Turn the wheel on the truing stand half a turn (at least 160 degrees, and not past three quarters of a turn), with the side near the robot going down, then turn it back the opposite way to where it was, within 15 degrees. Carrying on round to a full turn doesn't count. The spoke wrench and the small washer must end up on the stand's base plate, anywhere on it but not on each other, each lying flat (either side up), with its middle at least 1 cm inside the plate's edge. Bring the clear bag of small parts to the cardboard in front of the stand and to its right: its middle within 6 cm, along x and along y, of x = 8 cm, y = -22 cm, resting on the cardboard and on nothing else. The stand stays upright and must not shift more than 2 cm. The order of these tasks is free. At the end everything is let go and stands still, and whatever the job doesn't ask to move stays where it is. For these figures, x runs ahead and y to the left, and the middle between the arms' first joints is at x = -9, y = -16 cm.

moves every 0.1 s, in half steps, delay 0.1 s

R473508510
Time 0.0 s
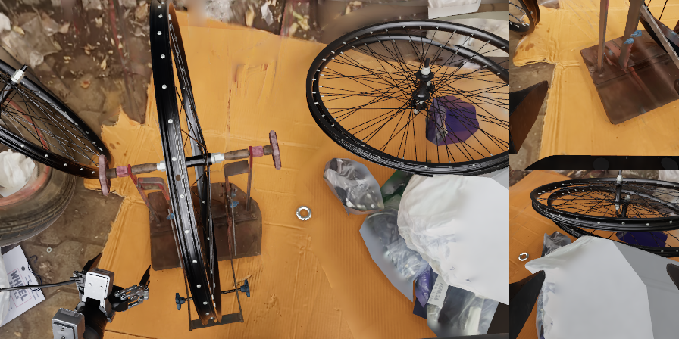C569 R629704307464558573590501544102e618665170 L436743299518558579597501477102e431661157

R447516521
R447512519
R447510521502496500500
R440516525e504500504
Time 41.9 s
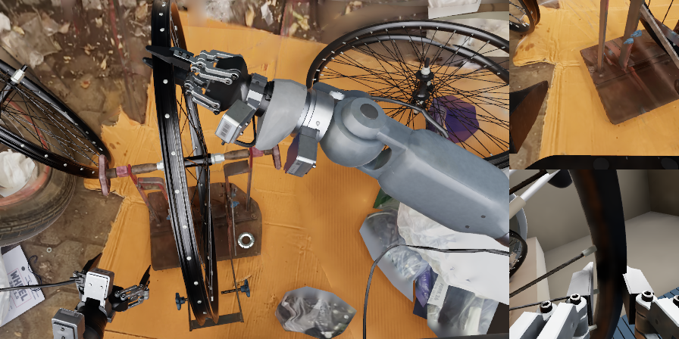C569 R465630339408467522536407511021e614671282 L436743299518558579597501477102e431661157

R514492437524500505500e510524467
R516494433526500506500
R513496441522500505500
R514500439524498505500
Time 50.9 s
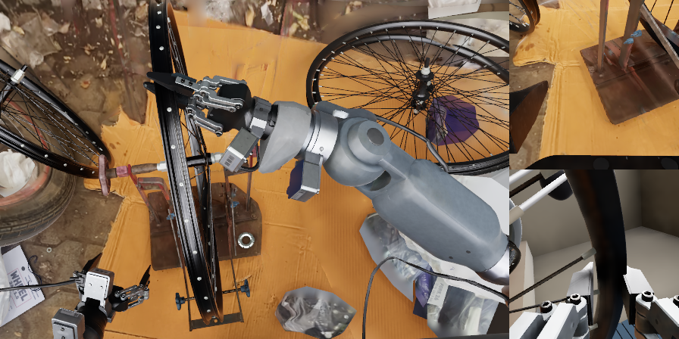C569 R465630336408466521536407511021e607683273 L436743299518558579597501477102e431661157

R496502570476500499500
R496506576474500498500
R496508570476502497500
R496512570476502497500
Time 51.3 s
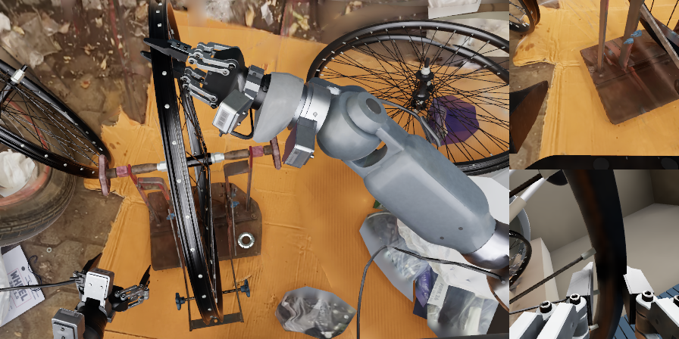C569 R463632349408473526535410527022e602682277 L436743299518558579597501477102e431661157

R496518574474502496500
R498518570476502497500
R498522568476502497500
R498528572474502496500
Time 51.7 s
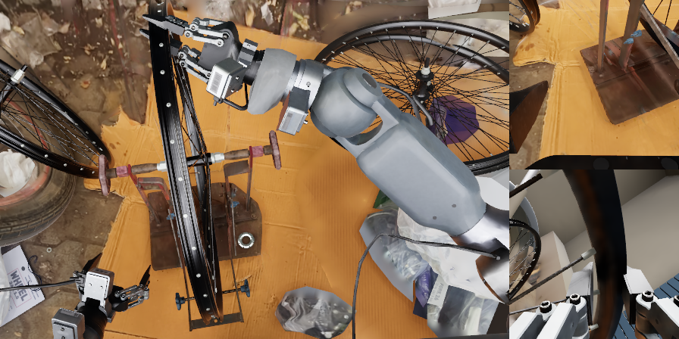C569 R461636360407480531532416543022e597680282 L436743299518558579597501477102e431661157

R498528566476502497500
R498532566476502497500
R498538568472502496500
R500536562474502496500e492474530
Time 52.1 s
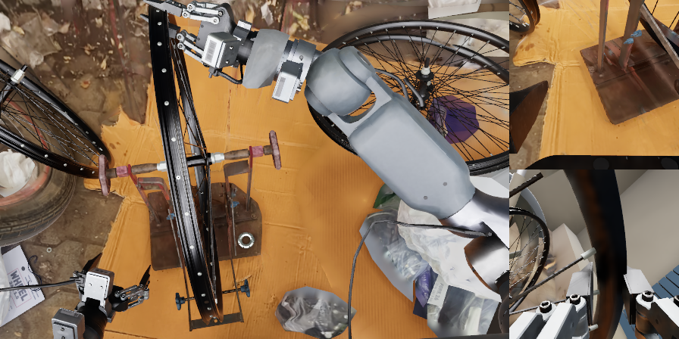C569 R459643372407488534530424558022e593677286 L436743299518558579597501477102e431661157

R501540558476502497500e494472530
R500546560474502494504
R501546558476502495500
R501550554474502494500
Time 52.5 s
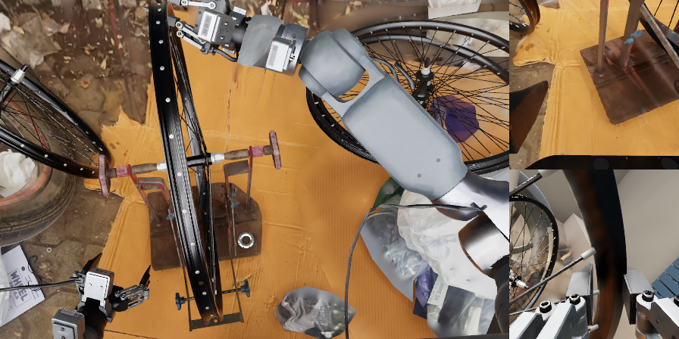C569 R458651382407497535529435571022e590674291 L436743299518558579597501477102e431661157

R501556554472502494500
R503552550476502497500e489474523
R503556546474502496500e491474523
R503562546472502494500
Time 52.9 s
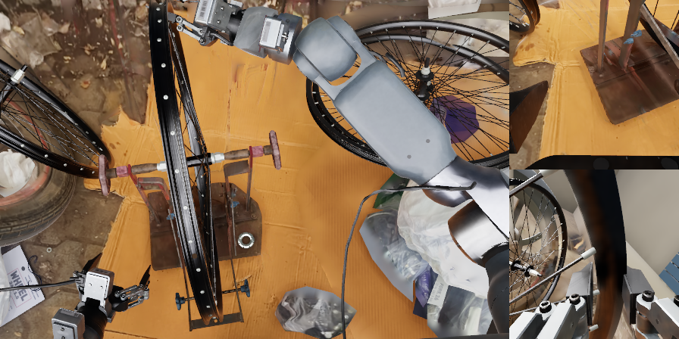C569 R456662390407506535528449581022e585670295 L436743299518558579597501477102e431661157

R504558542476502495500
R506558536476502495500
R506556532476502497500
R506552528478502497500
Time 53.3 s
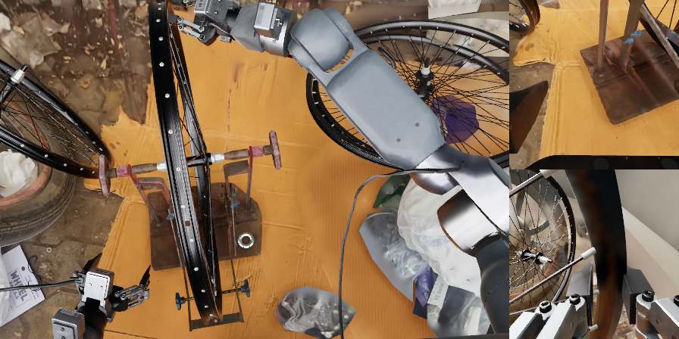C569 R455673396407515534526463589022e581667298 L436743299518558579597501477102e431661157

R507534520488502497500e501478516
R507526516490502497500e507476516
R507524514490502497500
R507526514490502497500
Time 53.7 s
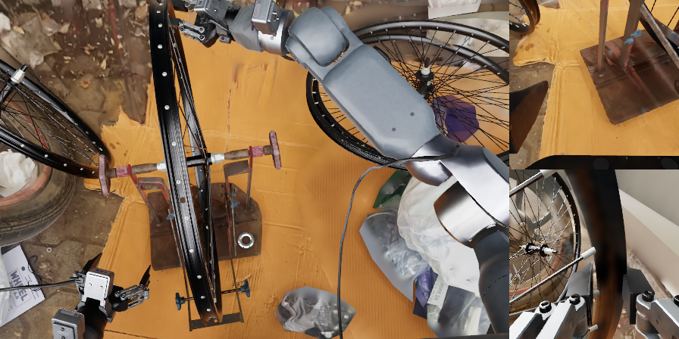C569 R455679398408519533527471592022e579664300 L436743299518558579597501477102e431661157

R507522512492500498500
R507518510494500498500
R508510508
R508508508498502500500e509484511
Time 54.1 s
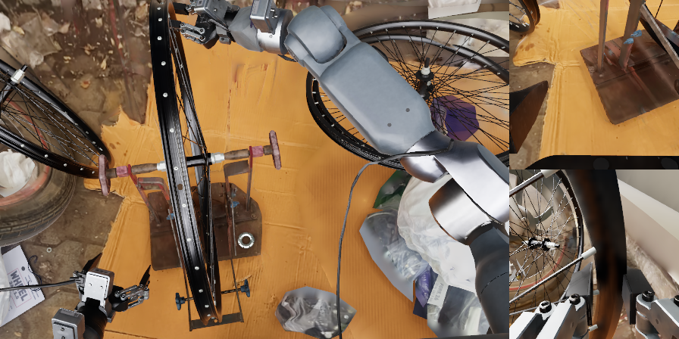C569 R455682399408522532527474593022e577663301 L436743299518558579597501477102e431661157

R506510508496500500500e509480513
R506512508496500498500
R508510508
R508508508496502500500
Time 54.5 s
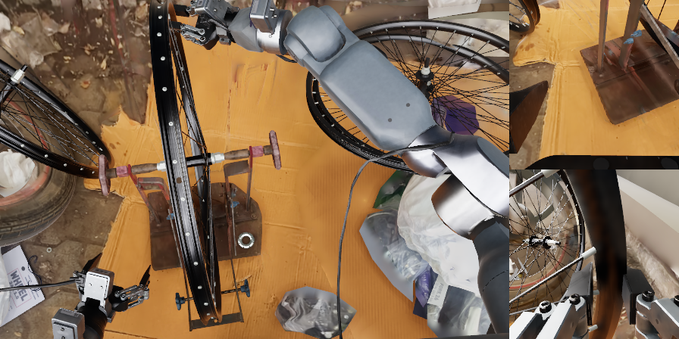C569 R455685400408523532527477594022e578661302 L436743299518558579597501477102e431661157

R506506506
R506502506
R506500506e504490506
R506498506
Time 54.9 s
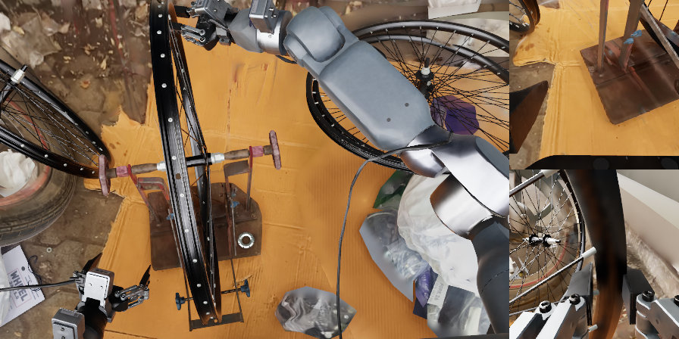C569 R455686400408524532527479594022e577661302 L436743299518558579597501477102e431661157

R506496504
R506496504
R506496504
R506498504
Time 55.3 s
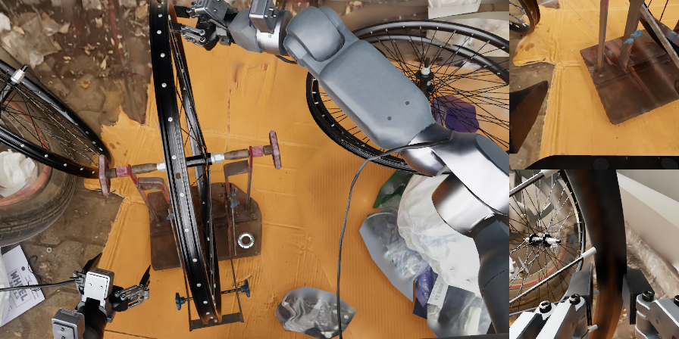C569 R455685400408524532527478594022e578660303 L436743299518558579597501477102e431661157

R506498504
R506500504
R504500504
R504498504
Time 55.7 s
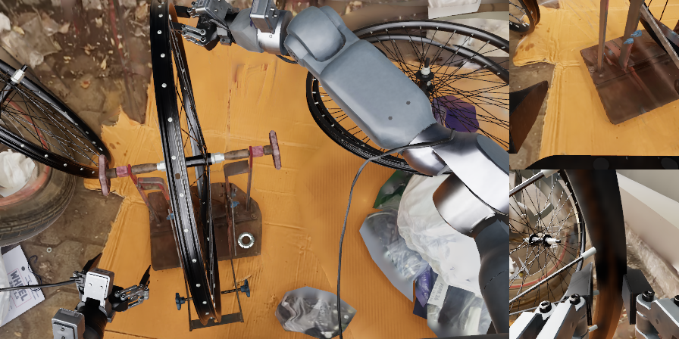C569 R456686400408524532527478594022e578660303 L436743299518558579597501477102e431661157

R504498504
R502500504
R502500504
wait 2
R502498502502500500515
R500498502500500500515
R500500502500500500511
R494502494
